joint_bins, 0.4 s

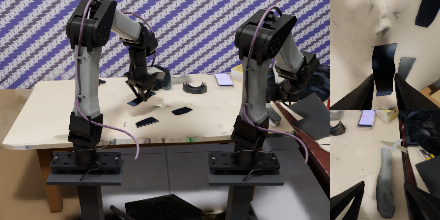R joints -46 82 36 -11 -36 -42, 286 -383 87, 72 10 -68, 12 -99 -1, 67. L joints -25 102 70 -51 0 21, 312 85 77, 11 -5 -99, -71 -70 -5, 34. Camera -800 3 677, 86 0 -51, 0 -100 0

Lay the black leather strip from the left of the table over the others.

133 134 127 139 131 133 194 99 152 147 123 128 125 82
